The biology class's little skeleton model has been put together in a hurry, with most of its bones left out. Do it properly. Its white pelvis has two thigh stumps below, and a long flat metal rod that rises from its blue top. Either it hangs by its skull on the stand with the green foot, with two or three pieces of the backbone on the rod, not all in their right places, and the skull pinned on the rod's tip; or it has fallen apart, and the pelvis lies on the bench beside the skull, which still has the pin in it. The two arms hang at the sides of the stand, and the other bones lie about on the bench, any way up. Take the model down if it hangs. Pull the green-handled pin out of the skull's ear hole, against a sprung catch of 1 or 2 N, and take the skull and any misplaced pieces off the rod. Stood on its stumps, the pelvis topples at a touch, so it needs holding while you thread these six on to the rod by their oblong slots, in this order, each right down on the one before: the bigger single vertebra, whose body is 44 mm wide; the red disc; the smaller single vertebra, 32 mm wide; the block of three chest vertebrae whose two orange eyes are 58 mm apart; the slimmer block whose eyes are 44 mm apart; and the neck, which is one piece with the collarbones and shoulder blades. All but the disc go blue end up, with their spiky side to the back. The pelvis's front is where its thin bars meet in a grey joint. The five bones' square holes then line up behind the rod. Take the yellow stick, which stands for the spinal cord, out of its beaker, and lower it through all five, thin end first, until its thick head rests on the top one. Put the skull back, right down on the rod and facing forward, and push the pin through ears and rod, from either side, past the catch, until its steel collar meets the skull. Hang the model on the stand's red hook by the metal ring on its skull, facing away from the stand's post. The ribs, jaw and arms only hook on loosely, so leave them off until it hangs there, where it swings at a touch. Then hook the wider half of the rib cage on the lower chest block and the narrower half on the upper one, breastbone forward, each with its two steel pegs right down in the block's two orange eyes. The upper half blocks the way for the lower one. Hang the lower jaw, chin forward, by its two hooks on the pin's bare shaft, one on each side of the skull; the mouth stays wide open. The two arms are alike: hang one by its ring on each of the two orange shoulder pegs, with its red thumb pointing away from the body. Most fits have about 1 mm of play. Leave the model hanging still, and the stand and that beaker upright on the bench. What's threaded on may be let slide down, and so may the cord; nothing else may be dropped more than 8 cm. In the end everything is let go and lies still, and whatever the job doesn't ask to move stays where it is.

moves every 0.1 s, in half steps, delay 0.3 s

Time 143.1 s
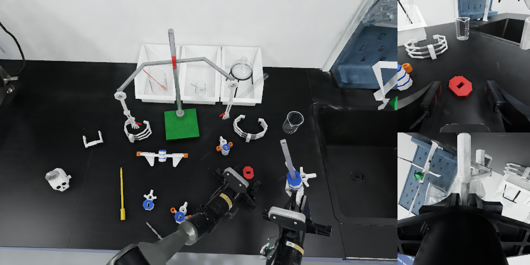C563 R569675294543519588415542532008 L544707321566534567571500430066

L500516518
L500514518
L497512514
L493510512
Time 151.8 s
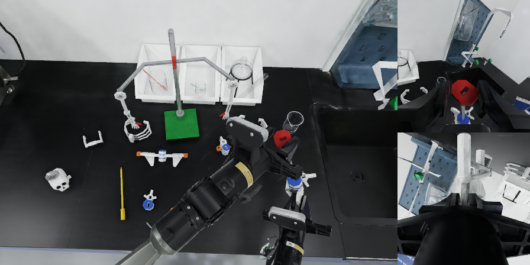C563 R569675294543519588415542532008 L547622313574519564566461436040

L496496498
L495496497
L494496499
L494492499
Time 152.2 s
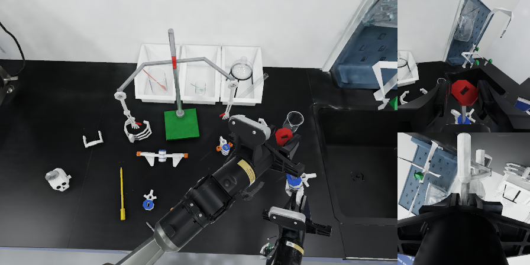C563 R569675294543519588415542532008 L548623314574519565566461436040

L495488497
L493488496
L493488496
L495490497
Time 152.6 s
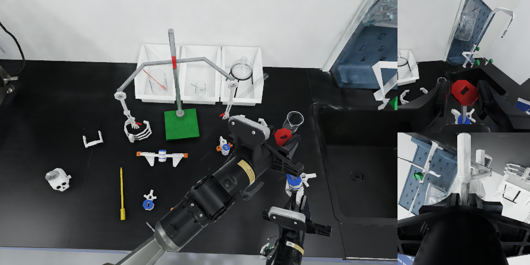C563 R570675294543520588415542532008 L547624315574519565566461436040

L495490497
L495490497
L496490498
L496492498
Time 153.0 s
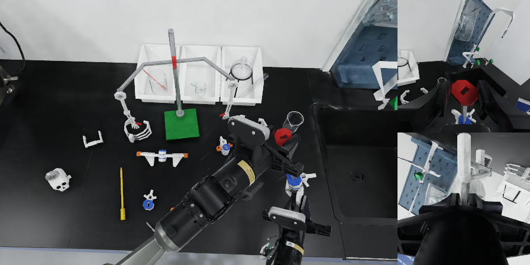C563 R570675294543520588415542532008 L547624315573519565567461436040

L498494499
L498496499
hold
hold
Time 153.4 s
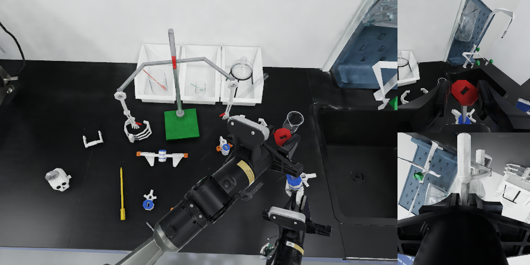C563 R570675294543520588415542532008 L547623314573519565567461436040

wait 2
L500496500
L501494503
L500494500
L500500500498498499490
L502510501
L503514499
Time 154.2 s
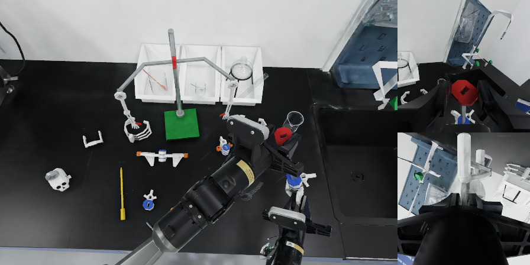C563 R570675294543520588415542532008 L547621314574518565566461436040

L506516497
L507514495
L509510496
L509510496
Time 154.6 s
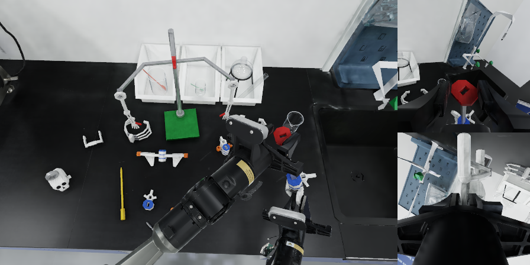C563 R570675294543520588415542532008 L547622315573518566567460437040

L509512496
L508516497
L510520498499502502490
L512524499
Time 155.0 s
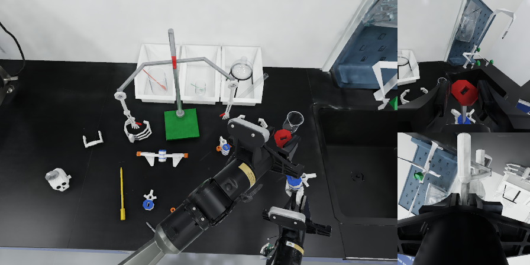C563 R570675294543520588415542532008 L547624314573518566567461437040

L510522498
L510522498
L510522498
L510522498
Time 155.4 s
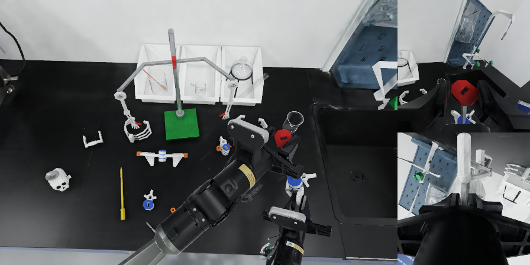C563 R570676294543520588415542532008 L547624314573517566567460437040

L510522498
L510522498
L508520497
L508520497
L507518499
R497496501 L507514499
R497496501 L504510502
L498502504
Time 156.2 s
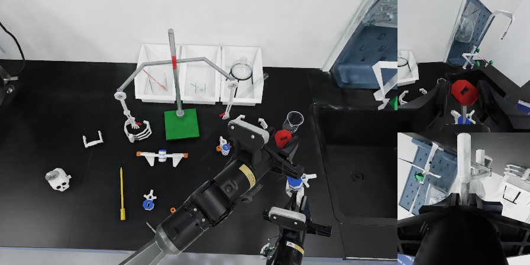C563 R570676294543520588415542532008 L548625314573517566567461437040

L494492503
L494492503
L494492503
L494490503
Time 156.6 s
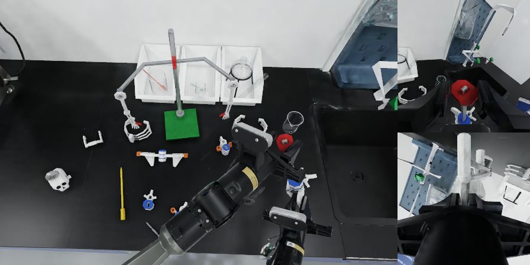C563 R570676294544520588415542533008 L549628313573519565567461436040

L495492502
L497492501
L497492501
L497492501
L498494499
L498494499500500500525
L497494501500500500525
L497494501500500500520
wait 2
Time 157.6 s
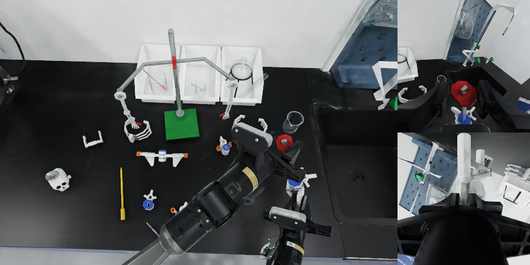C563 R570676294543520588415542532008 L549628313573520565567461437051

hold
hold
hold
hold
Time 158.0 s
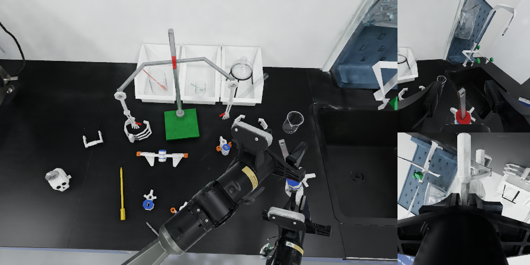C563 R569675294543520588415543532008 L549627313573520565567461437063

hold
hold
L489496487
L475494475
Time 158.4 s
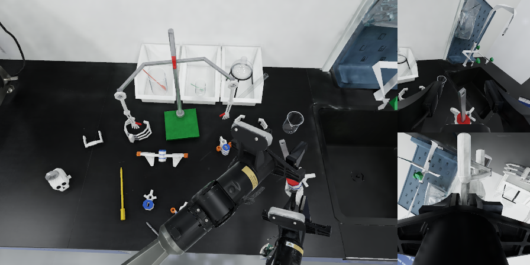C563 R569675294543520588415542532008 L549627313573520565567461437063

L461492459
L456486450499502497500
L465506438497508496500
L476528431495514497500
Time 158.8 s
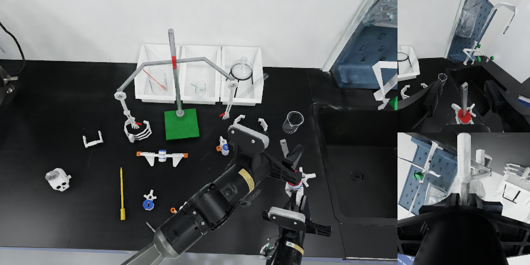C563 R569675294543520588415542532008 L546628311573521565567461437063

L486546427494518499500
L487562434492514498500
L482570443490510497500
L479576450491506495500
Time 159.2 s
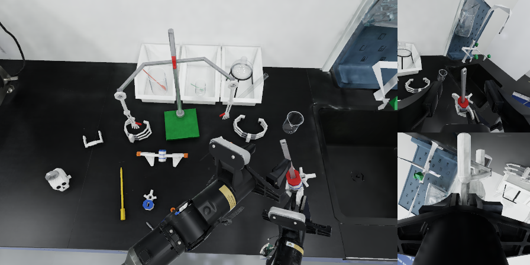C563 R569675294543520588415542532008 L538627302575521562565459436063

L487556468493504496500
L481558481494498499495
L471566487493492501494
L461582488493488501500
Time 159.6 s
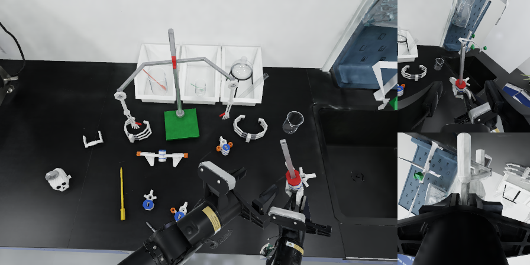C563 R569675294543520588415542532008 L533636293578523558561455435063

L471568496495490502500
L468568501495486506500
L461572502495484509500
L451584503495482513500
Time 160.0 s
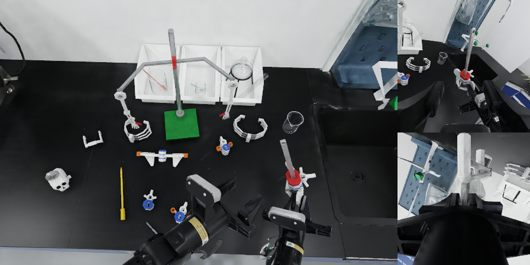C563 R569675294543520588415542532008 L527644290577524559563452438057

L465574502494486511500
L463576501493488512500
L457580500493486517500
L447590502492484519500
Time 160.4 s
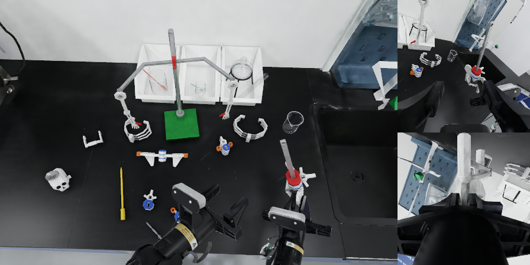C563 R569675294543520588415542532008 L519651290571526566569452445057

L461578502493488517500
L459578501492488519500
L453582500492486523500
L441592501491482525500
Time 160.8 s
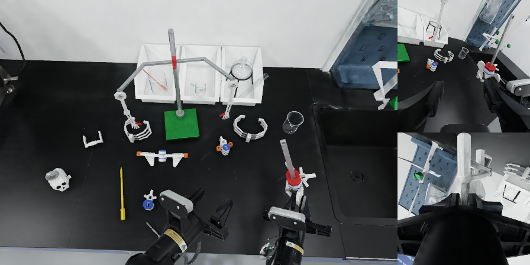C563 R569675294543520588415542532008 L511659290563530571575455453057

L454582501492488520500
L454582496491490522500
L449586494489490526500
L438594492488486527500
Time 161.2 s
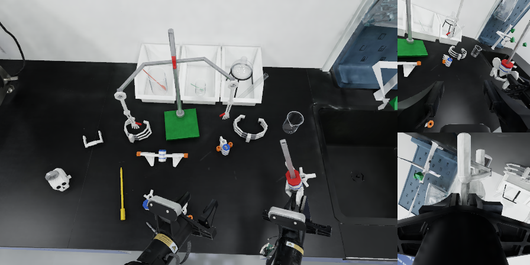C563 R569675294543520588415542532008 L502666291553536577583459461057

L455582495490490524500
L452580493489490526500
L447584490488490527500
L434594488486490531500
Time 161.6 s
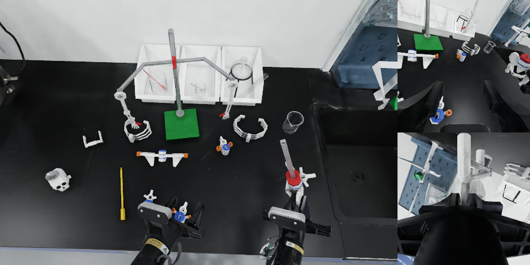C563 R569675294543520588415542532008 L493673291544542580589465469057

L451582490487494525500
L450580487486494527500
L445584485487492529500
L434592483485490533500
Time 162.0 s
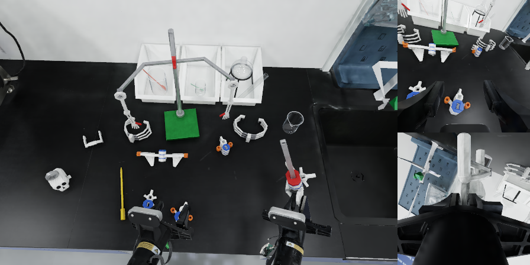C563 R569675294543520588415542532008 L484680290533547582594473478057

L449580485485494528500
L456576486484496526500
L460576486484498526500
L460576486484498526500
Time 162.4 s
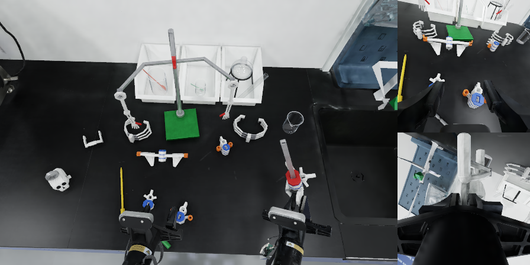C563 R569675294543520588415542532008 L475686289522552582597481486057

L465574486484498526500
L469572486483500523500
L480566487485502519500
L483564489485502519500
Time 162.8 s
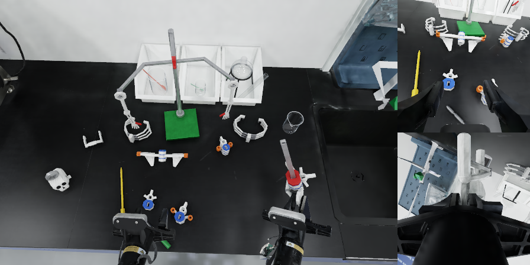C563 R569675294543520588415542532008 L468690289514556582599487491057

L485566490486502518500
L486566493485504519500
L486566493484504517500
L486566493484504517500
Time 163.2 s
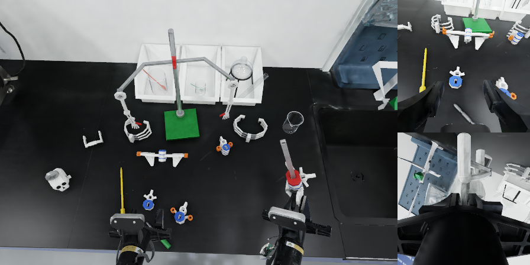C563 R569675294543520588415542532008 L465692289510557581599491494057

L489562492484506517500
L495558488485508515500
L499556486488508514500
L501554485486510513500
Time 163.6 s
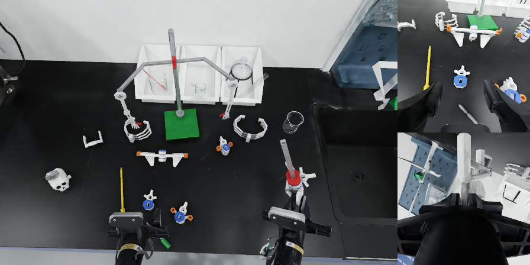C563 R569675294543520588415542532008 L463695290506559581600494497057

L501554485486508513500
L500552487486508513500
L502542488490508511500
L500528491492506507500
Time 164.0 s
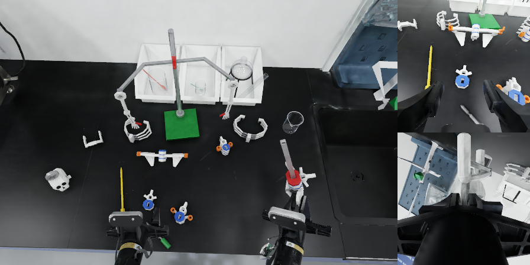C563 R569675294543520588415542532008 L462696290505560580600495498057

L501514494
L501506498
hold
hold
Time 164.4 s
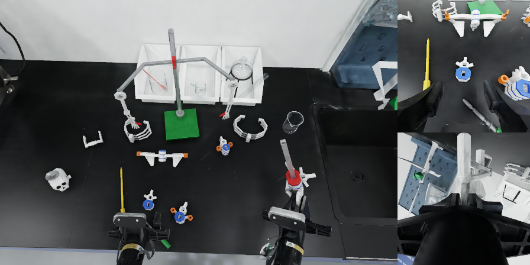C563 R569675294543520588415542532008 L462701289505564577600500494057

hold
hold
L497510519500508500500
L496518534500516500500
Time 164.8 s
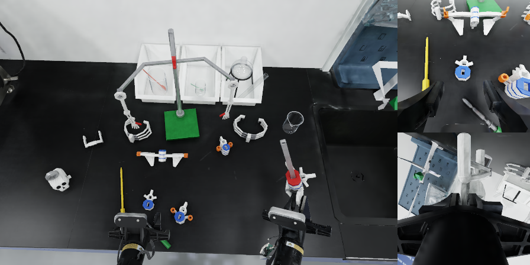C563 R569675294543520588415542532008 L462702289505564577600500494057

L499522540500520500500
L503516529502518501500
L506512523503510499500
L505510521
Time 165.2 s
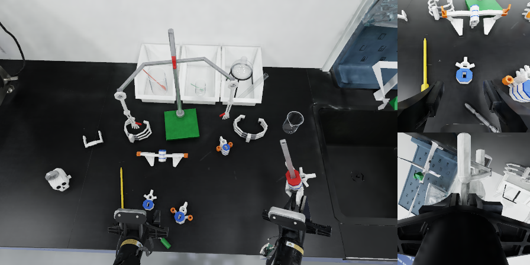C563 R569675294543520588415542532008 L461704292508565576599501489057

L505508521
L506502523
L508496524505498496500
L505490521506498497500
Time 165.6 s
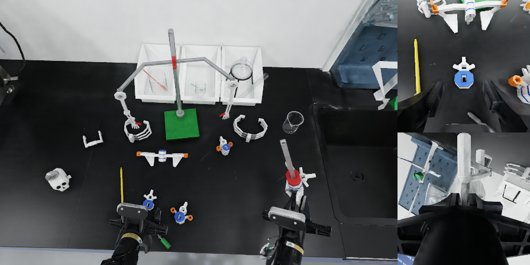C563 R569675294543520588415542532008 L461708294512566574598502482057

L505490521506498497500
L504492522506498497500
L503494520506498497500
L501492516506498497500
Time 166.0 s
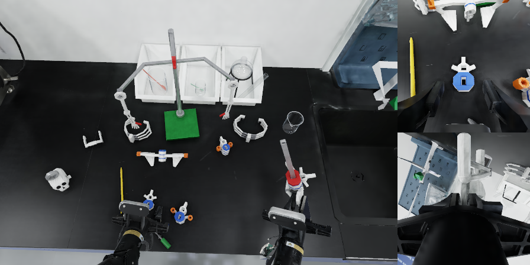C563 R569675294543520588415542532008 L462710296513567573598502482057

L501492512505498498500
L500492509504498497460
L500492509504498497460
L498492508504498497460
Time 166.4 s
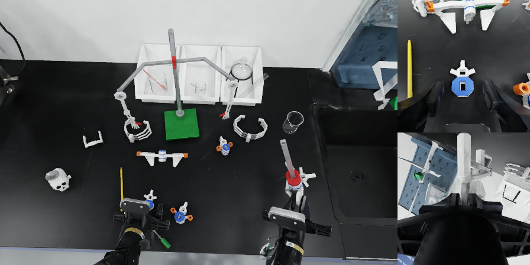C563 R569675294543520588415542532008 L463710298513566574598501482057

L499492506504498497470
L500492504503498499470
L500492504503498499470
L500494504
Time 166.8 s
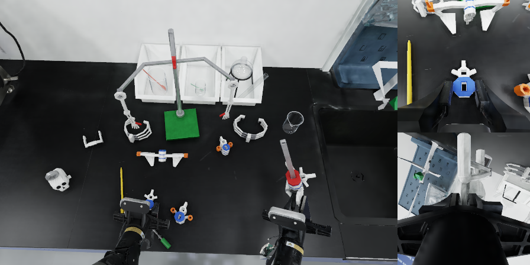C563 R569675294543520588415542532008 L463711298514566574598501482031

L500494504
L500494504
L501496503
L501496503
hold
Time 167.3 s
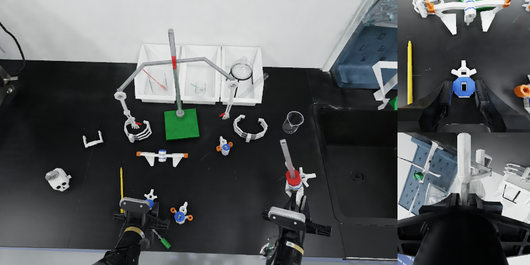C563 R569675294543520588415542532008 L462710299513565575598501482031

hold
hold
hold
R504500502500498500492 L500478500
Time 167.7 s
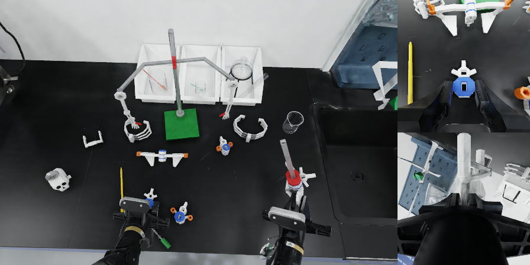C563 R569675294543520588415542532008 L462710299513565575598500482031

R506500501500496500492 L498456499
R506502501500490500492 L515436501503506495490
R504502500500482500492 L535428503504510488490
R503504499497484501492 L538440502503512486490
R501504498497482501492 L547444500503516486490
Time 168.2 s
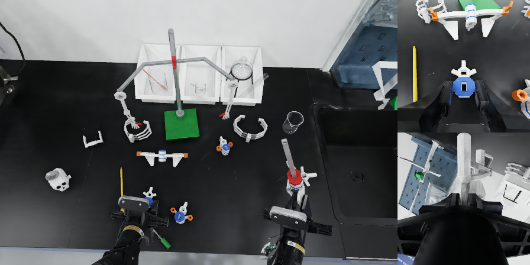C563 R570675295543519588415542532008 L462706300513564576598501483031

R503504499498480499492 L558446501501518485490
R505504498500478500492 L570440501502522483490
R501504498500482500492 L557454499500520487490
R501502498499482502492 L560452493500520487490
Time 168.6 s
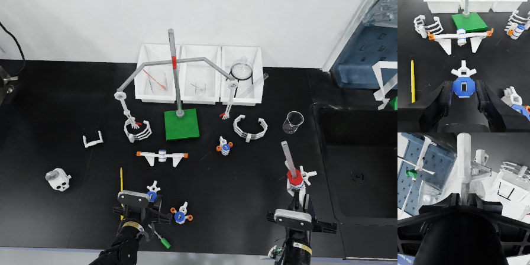C563 R571675295536520591413542525008 L467697301519561577598495479031

R505500498499480502492 L565446492500522487490
R508500497499478502492 L574436492503526486490
R505500498499484502492 L559452491502520488490
R503500499501484503492 L558450488501520489490
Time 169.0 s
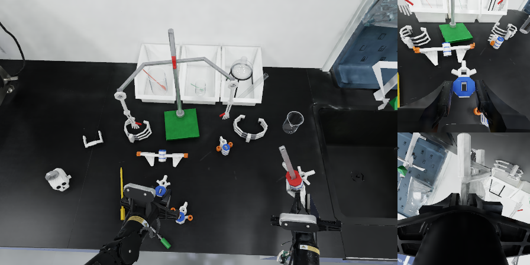C563 R572676295524520595411543513008 L476688303531557576595487471031

R507500499501484503492 L562444485499522488490
R510498498501482503492 L571432485502526488490
R507498499501488503492 L556446484501522489490
R507496499503490504492 L555444481501522489490
